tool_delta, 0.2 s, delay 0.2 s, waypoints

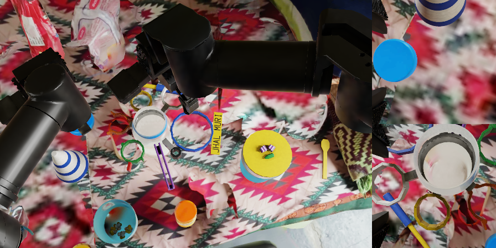R -29 745 349, 4 100 0, -62 3 78, 82. L -291 830 330, -1 100 -1, -62 0 79, 82. Camera 865, 0 94 35, 100 0 0

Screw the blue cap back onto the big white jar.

R500499489500501499500 L501501507500500500501
